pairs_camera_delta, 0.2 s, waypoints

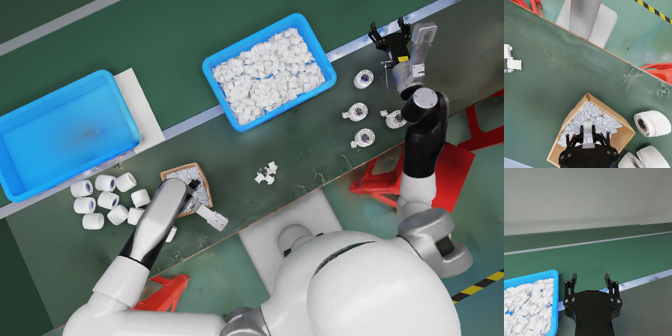R 374 -393 899, -17 -94 31, 98 -17 1, 69. L -202 81 1092, 0 4 100, -57 82 -3, 19. Camera 1132, 0 -5 -100

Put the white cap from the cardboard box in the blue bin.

R: position x=+0 y=+0 z=+0 | L: position x=+1 y=-3 z=-15 rotation rx=+0.1 ry=-0.1 rz=+0.1 grip=-8
